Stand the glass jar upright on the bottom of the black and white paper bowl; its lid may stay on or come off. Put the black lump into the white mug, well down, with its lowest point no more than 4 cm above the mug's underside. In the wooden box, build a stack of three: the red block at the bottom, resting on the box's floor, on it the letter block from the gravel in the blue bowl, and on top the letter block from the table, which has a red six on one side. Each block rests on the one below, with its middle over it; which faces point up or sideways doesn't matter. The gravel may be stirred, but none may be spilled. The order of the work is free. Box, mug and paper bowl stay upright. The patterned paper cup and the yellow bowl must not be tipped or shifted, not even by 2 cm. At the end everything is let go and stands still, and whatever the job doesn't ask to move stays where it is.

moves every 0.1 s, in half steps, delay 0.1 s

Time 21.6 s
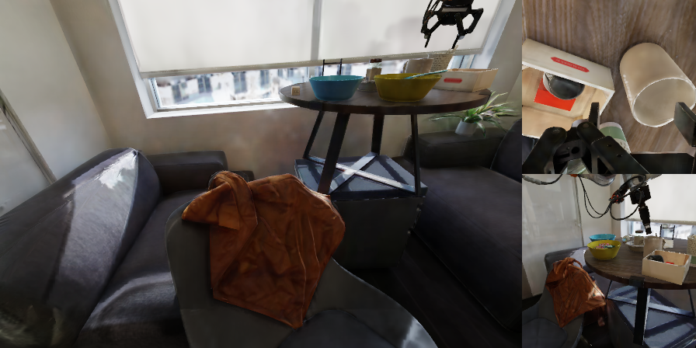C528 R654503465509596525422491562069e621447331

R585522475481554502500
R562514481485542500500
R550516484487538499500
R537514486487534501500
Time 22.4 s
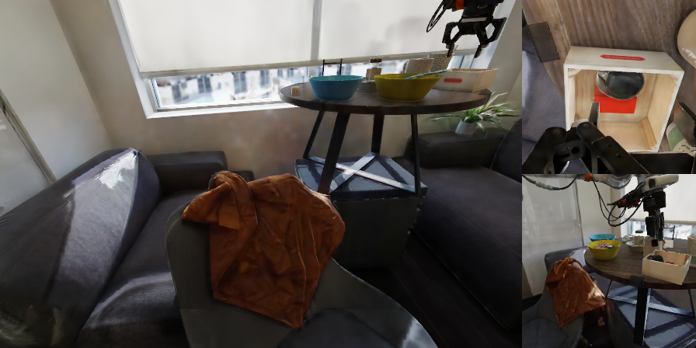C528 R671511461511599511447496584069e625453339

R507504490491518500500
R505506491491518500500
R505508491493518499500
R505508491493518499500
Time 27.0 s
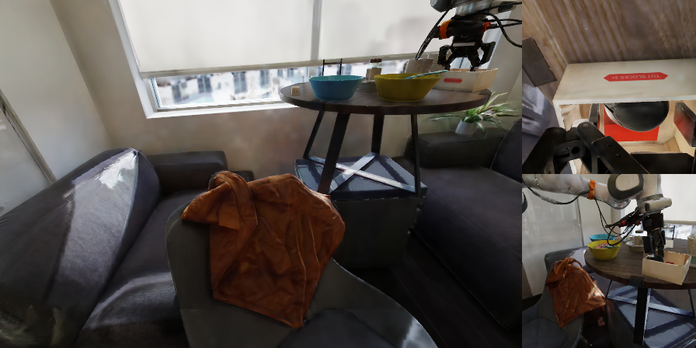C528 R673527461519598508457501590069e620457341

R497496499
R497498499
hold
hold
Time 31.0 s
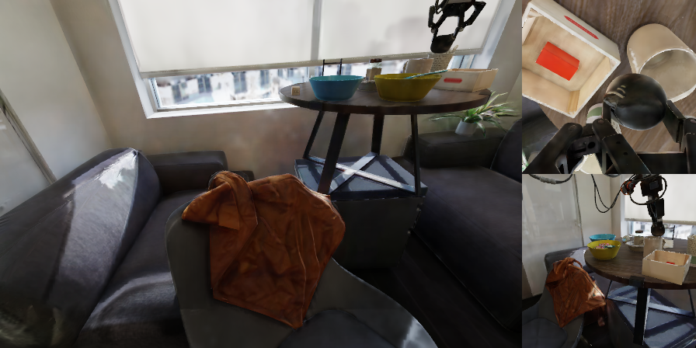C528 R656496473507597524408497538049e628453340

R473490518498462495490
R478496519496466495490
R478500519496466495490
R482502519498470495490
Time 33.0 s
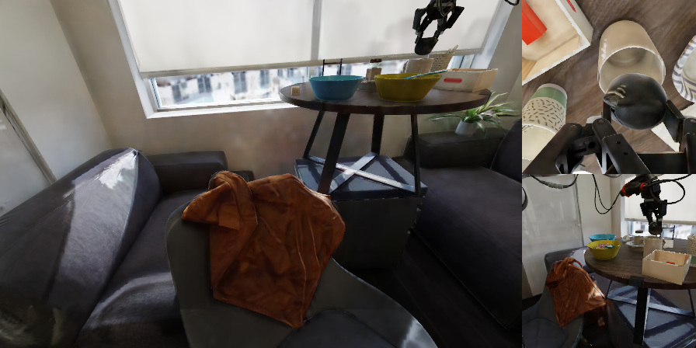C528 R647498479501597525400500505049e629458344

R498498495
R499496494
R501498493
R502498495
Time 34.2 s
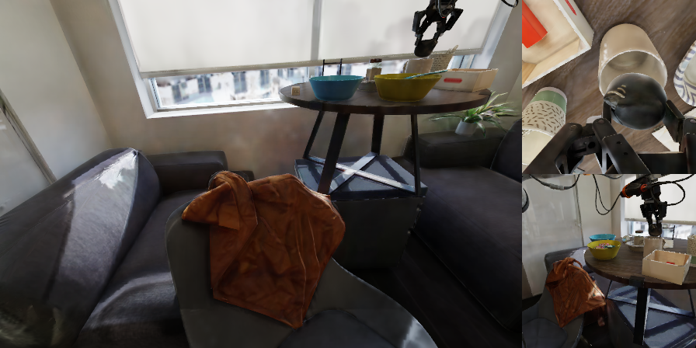C528 R647500478501597523400500505049e629459345

R494536501
R498530501
R499524498
R499516498
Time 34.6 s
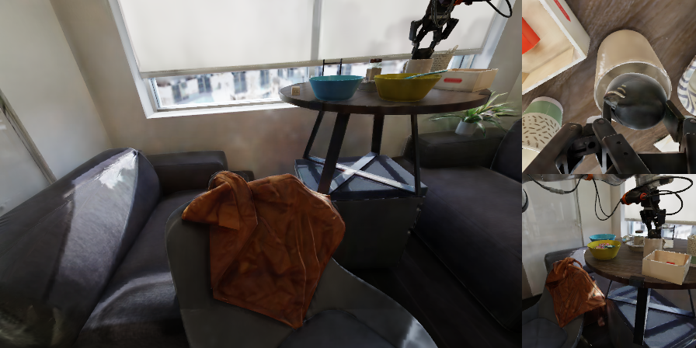C528 R647506479501597523400500506049e628459344

R499514498
R497514499
R497516499
R497512499
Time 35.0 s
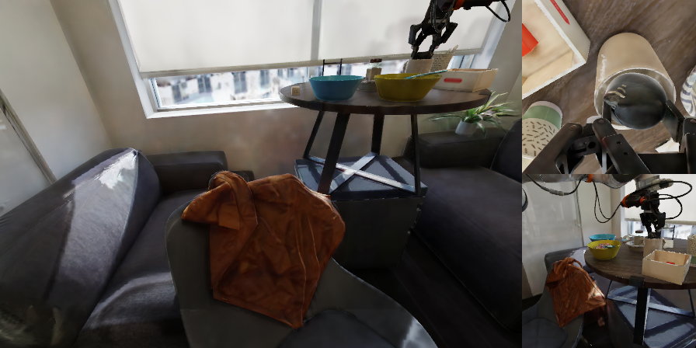C528 R647509478501597523400500506048e627458344

R497506499
hold
hold
hold
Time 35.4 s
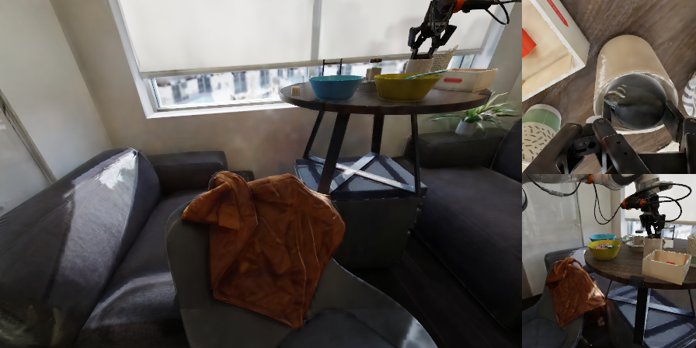C528 R647510478501597523400500506048e627458344

R498498501504498500519
R499500498504498498519
R499500498502498499519
R501500497502500499512
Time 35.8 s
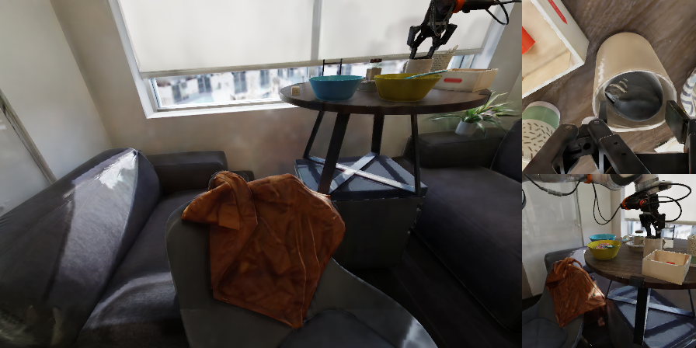C528 R646510479501597524400500505059e627457343

hold
R504502498
R504502498
hold
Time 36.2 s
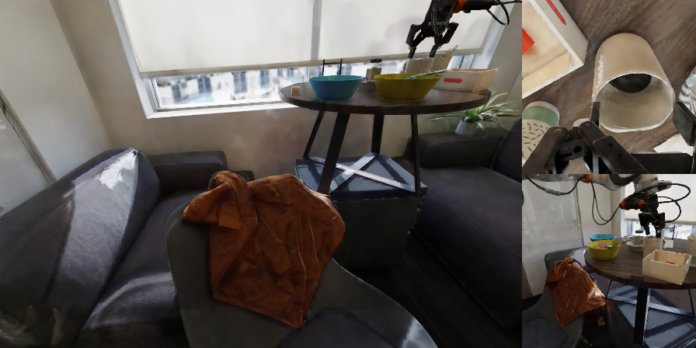C528 R646510478501597525400499505067e626456342

hold
hold
hold
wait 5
R493480499500496500481
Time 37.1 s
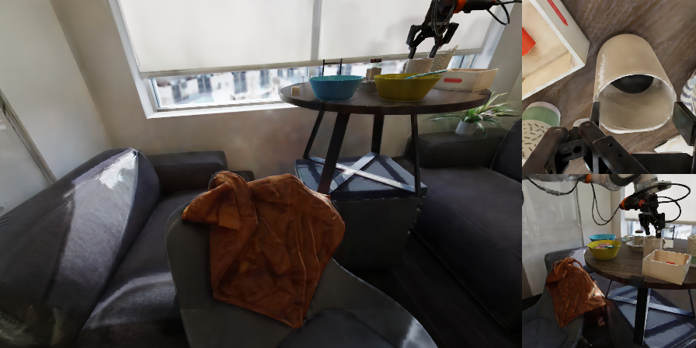C528 R647510478501597525400500505067e626456342

R486458498500492500481
R459456487503480501484
R434464474502470504493
R414480464502464505500
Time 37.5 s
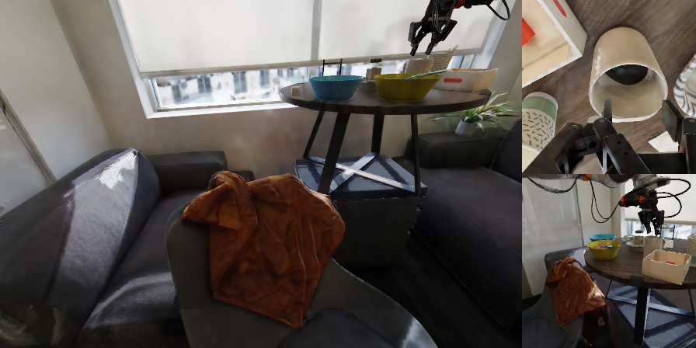C528 R644506478501596527400500501047e626454341

R404494457501462508500
R404504455503460507500
R405508454503460507500
R407510454506460508500
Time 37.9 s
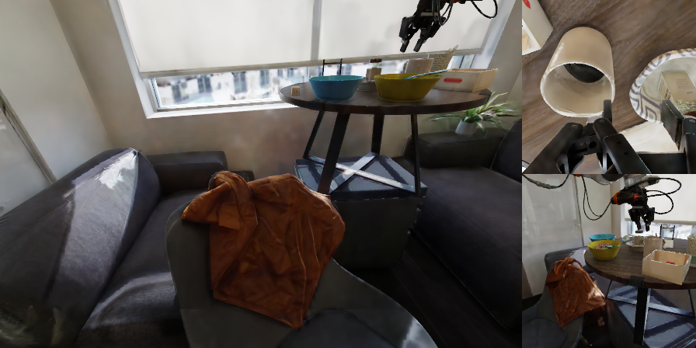C528 R631504474494596528402499483047e624449335

R407510454506460508500
R409510453506460508500
R409510453506460508500
R410508455506460508500
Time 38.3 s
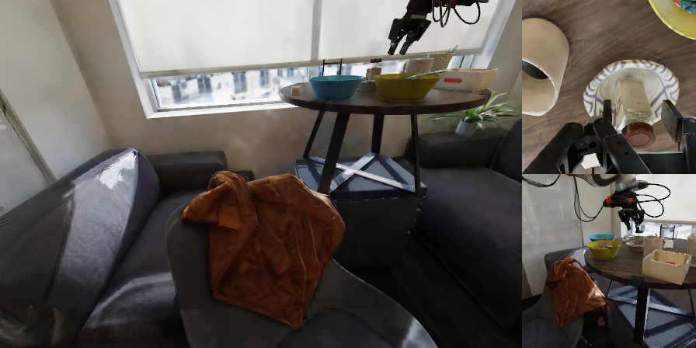C528 R617505469486595529407497464047e623445329

R408508455506460508500
R409508457508460508500
R408508460509460509500
R408508460507460510500
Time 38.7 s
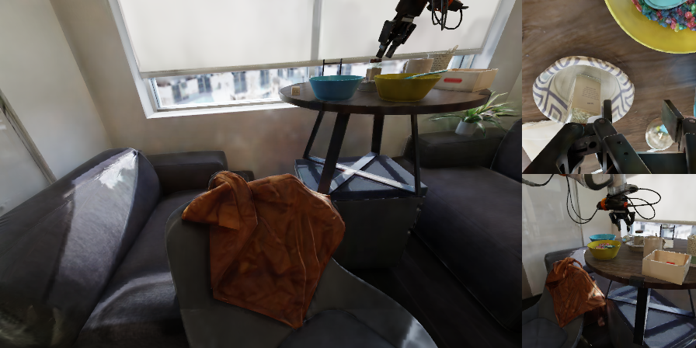C528 R604507464479594528416497446047e622442325

R409508462507460512500
R411508463507462512500
R412510464507462512500
R412510464507462510500
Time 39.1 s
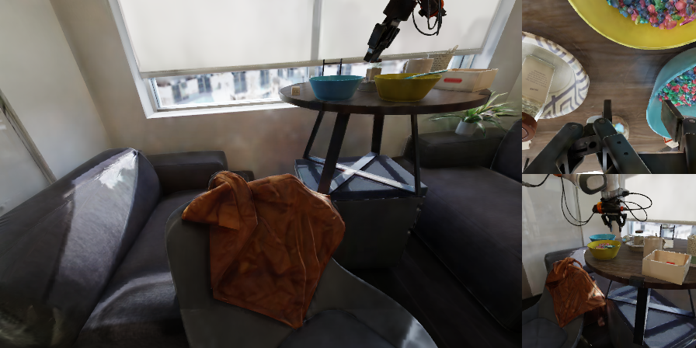C528 R590509458471592525429497430047e622440322

R410510465507462510500
R409510468509462509500
R410510470509462511500
R412512469507462512500
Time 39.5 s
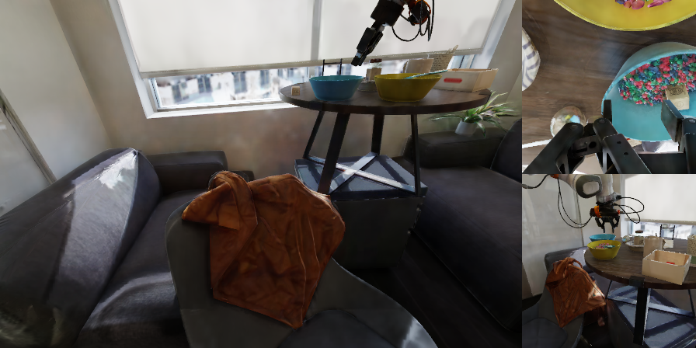C528 R574511453464591521446498416047e621440321

R417512471507466510500
R441508480506474508500
R448508486506478508500
R457508491504482509500
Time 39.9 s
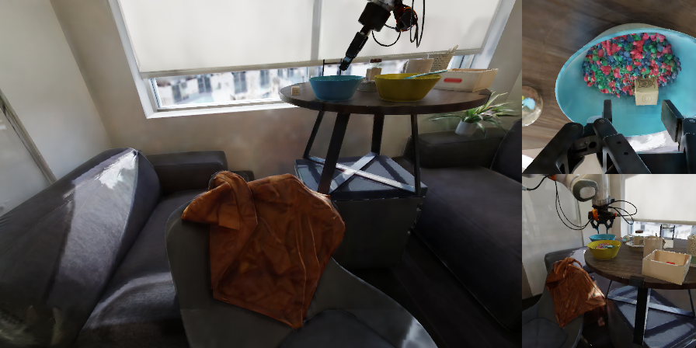C528 R565513448459590517459499409047e619440320

R458508494504484509500
R463508496503486507500
R470508500503488507500
R474510505502490505500
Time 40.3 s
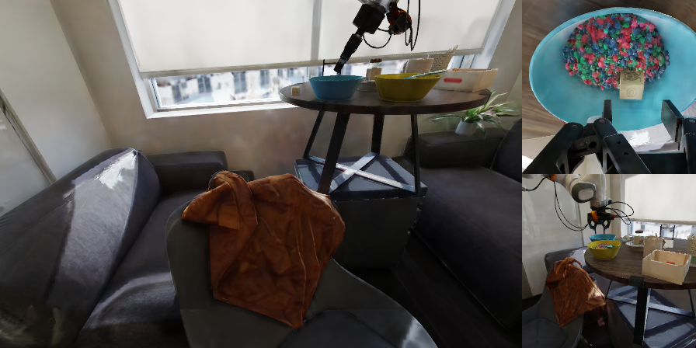C528 R559514445456589515467499406047e619440320

R477514508502492505500
R480516509501494506500
R479518512501494506500
R479518512501494506500
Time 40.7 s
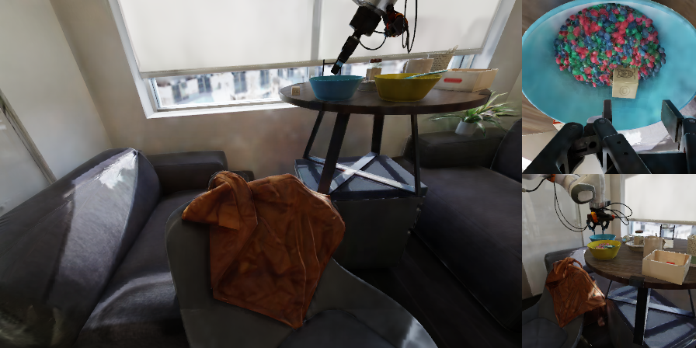C528 R557515444456589513471500404047e618440321

R481514513501496506500
R487508515502498505500
R490504517502498505500
R492502517502500505500
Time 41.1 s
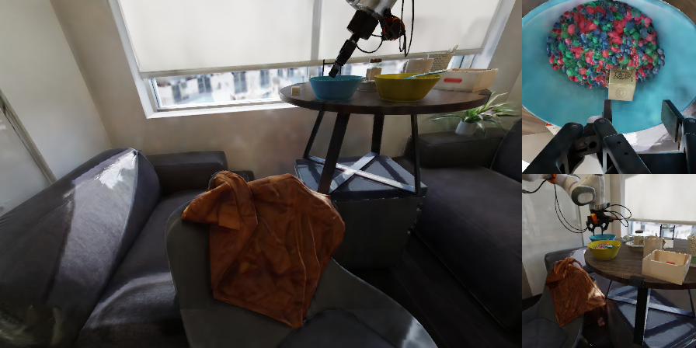C528 R555517444455588512473500404047e618441321

R494502516501500506500
R494502516501500506500
R496502515
R498502514
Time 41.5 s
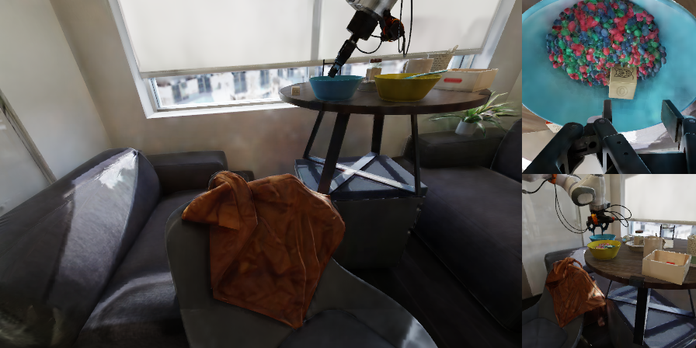C528 R555517444454588513473500404047e618441322

R496498511
R497498508
R497496503
hold
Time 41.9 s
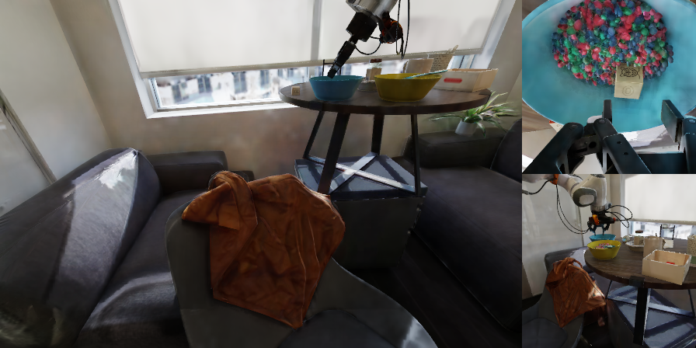C528 R554518446453587513473500404047e617442323

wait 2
R500500496
R500502496
R500502496
R500502496
R500500496
R500500496
R504518498498506501500
R505532502498512501500
R506540504500514500500
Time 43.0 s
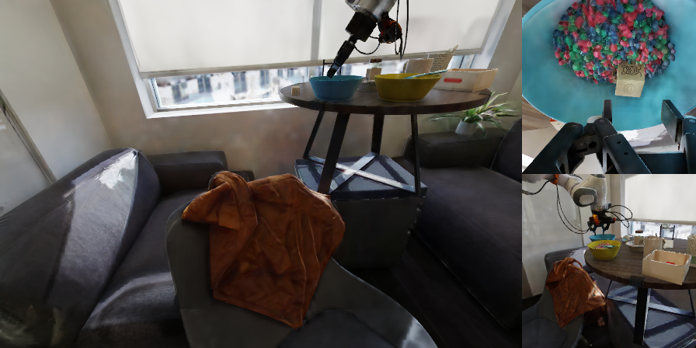C528 R554518446453587513473500404047e617442323

R503542507500512500500
R498536505502510499500
R495528504502508499500
R493522505503506501500
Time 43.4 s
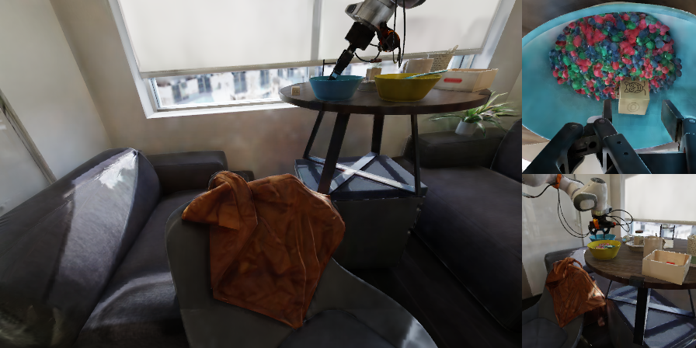C528 R554524447453587514470499405047e616443324

R495516502503506501500
R497516503503506501500
R497518503503506501500
R497518503
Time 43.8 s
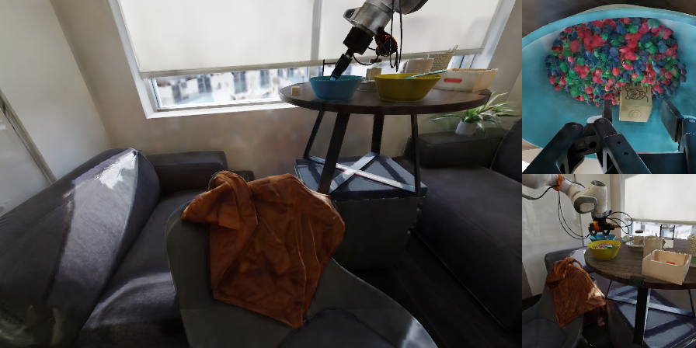C528 R554526447453587514469498405047e616444325

R497514503
R499510503
R501506502
hold
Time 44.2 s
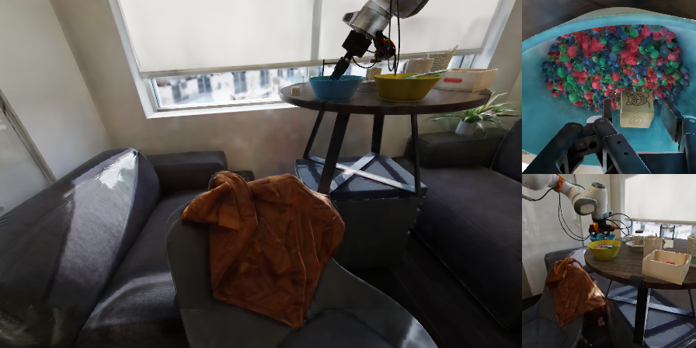C528 R553528447453587514469498405047e615444325

hold
hold
hold
hold
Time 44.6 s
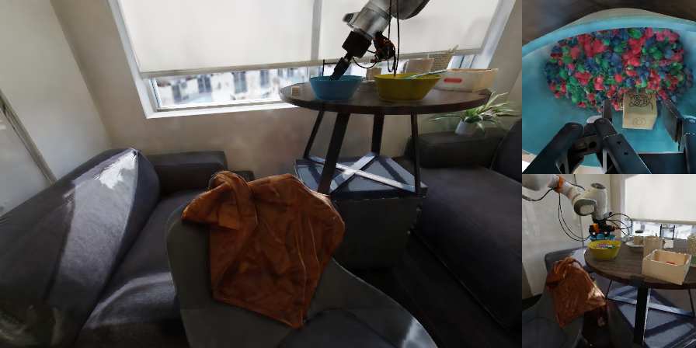C528 R553529448453587515468499405047e615444325

R500496496
R498494496
R500494496
R500494496
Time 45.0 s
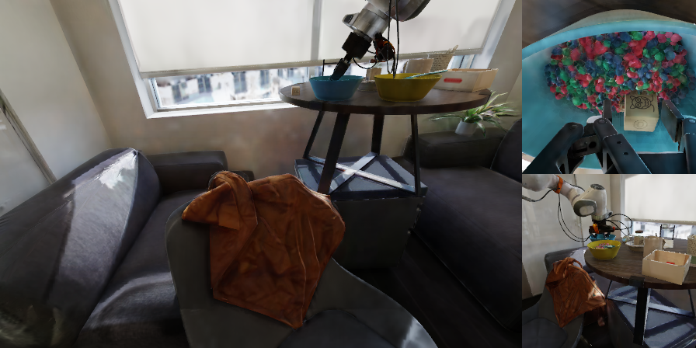C528 R553529448453587516467500406047e615444325

R502496495
R501498497
hold
hold
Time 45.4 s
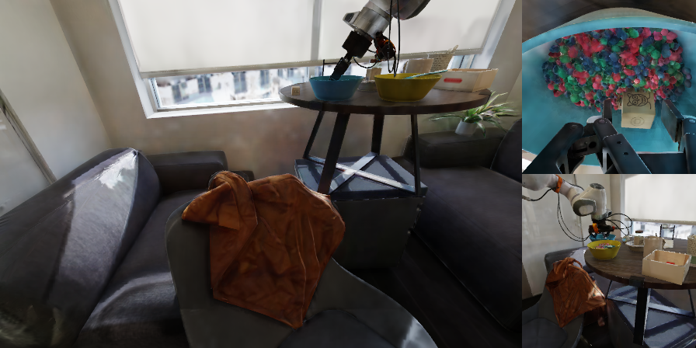C528 R553528447453587516467499406047e615444325

hold
hold
R501500502499500498460
R501500502499500498460
R501500502499500498460
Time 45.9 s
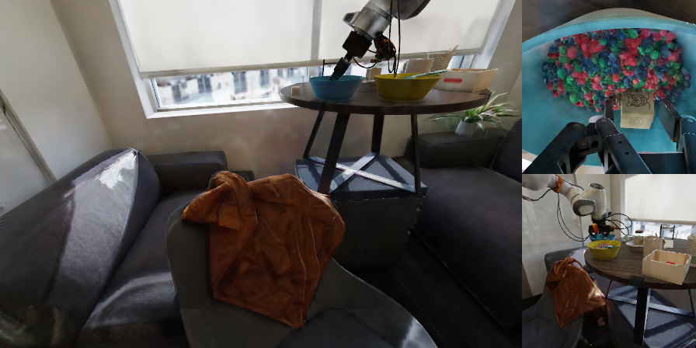C528 R553528447453587516467499406040e615444325

R501500502499500498464
R501500502499500498470
R501500502499500498470
R509474500499500498470
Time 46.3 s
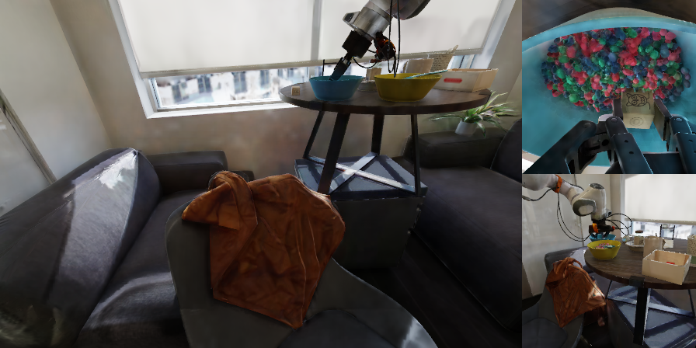C528 R553528447453587516467499405030e615443324

R516446497499502498490
R536424497499508498490
R551410493498512501490
R567416492498514501490
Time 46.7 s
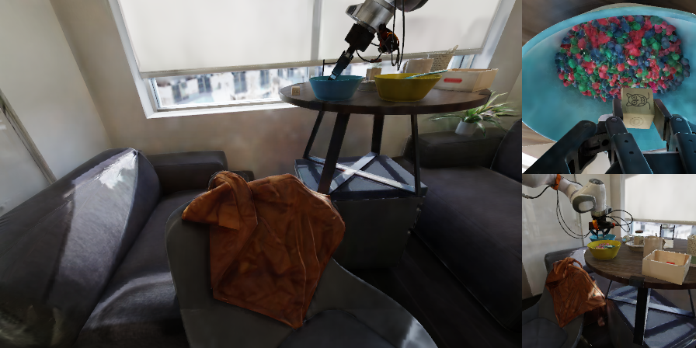C528 R557520448454587519464501407030e617441322

R577430490496514500490
R587448488496514500490
R589462489493514499490
R594472491493514499490
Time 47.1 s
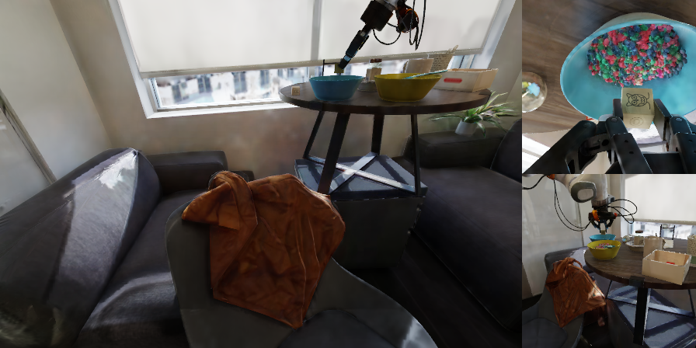C528 R568510450455586523457502410030e622438318

R594476491494514501490
R595480493496514500490
R595482493496514500490
R595484493496514500490
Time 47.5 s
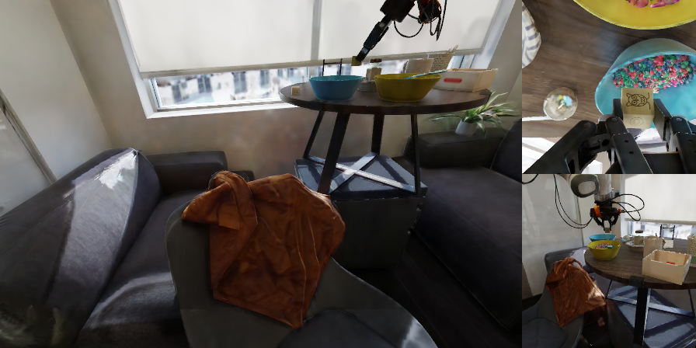C528 R581506452457586526450502413030e626436316

R593486494494514501490
R594490496494514501490
R594492496494514501490
R595494497496514500490
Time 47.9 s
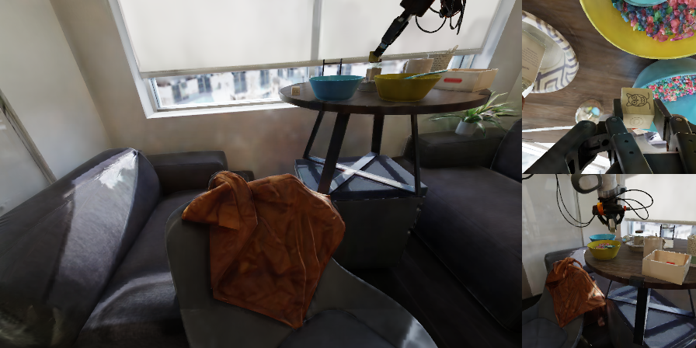C528 R595504453459586529443501418030e629435314

R593494498496512500490
R593496498496512500490
R591496499496512500490
R591498499496512500490
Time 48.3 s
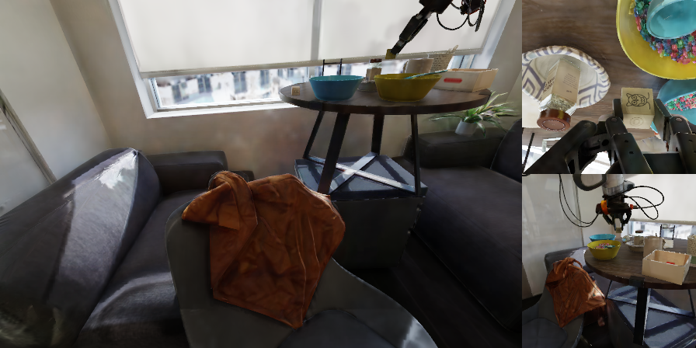C528 R610503455462587532437501423030e632434314

R592500501496512502490
R590500502496512502490
R591502503496512502490
R588504507496512502490
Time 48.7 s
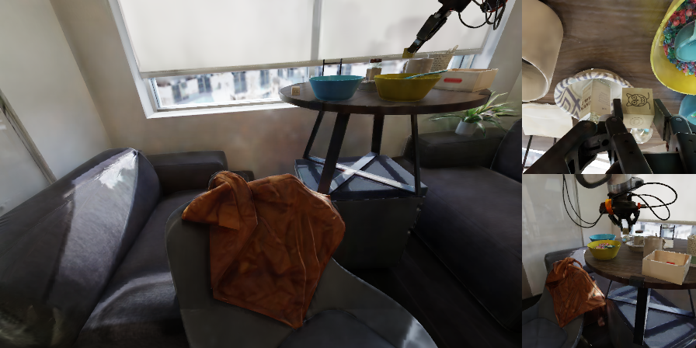C528 R625503457465587535431501428030e634434314

R587504510496512502490
R587508514497512503490
R587510518499512503490
R587512525499512503490
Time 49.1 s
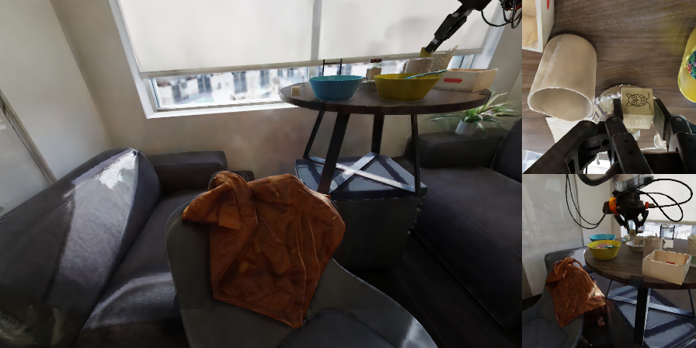C528 R640503457468587537425501434030e637434315

R588512527498510501490
R590514530498510501490
R588516531498510501490
R589518533500510500490
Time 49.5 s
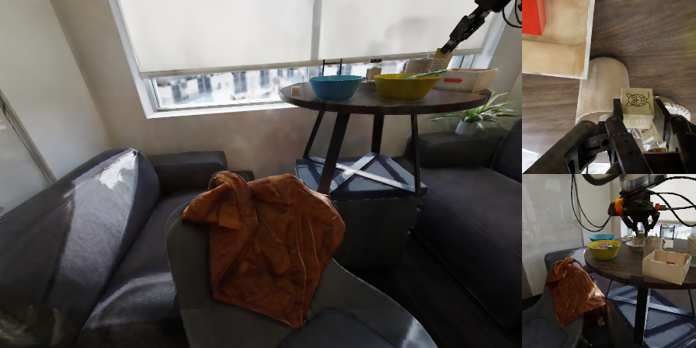C528 R654505458471587540419500441030e638436317

R589520533500508500490
R589524533501508502490
R584524531499508503490
R562520527
